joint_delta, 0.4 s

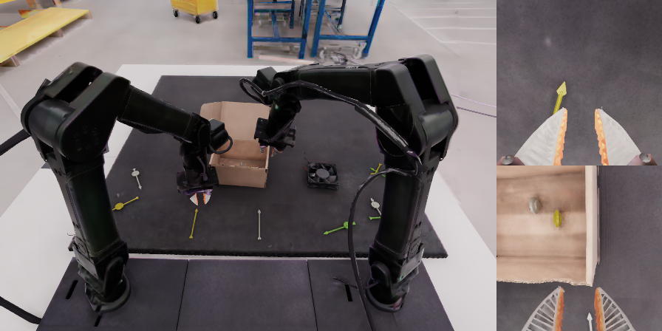R joints 38 107 83 -51 0 42, 344 -57 143, 23 15 -96, -13 -98 -18, 22. L joints -31 102 58 -47 -1 -47, 248 132 47, -2 2 -100, 25 -97 -3, 18. Camera -220 2 629, 72 0 -69, 0 -100 0

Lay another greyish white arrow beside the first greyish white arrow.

R493362344624370509501 L644482511481506607501
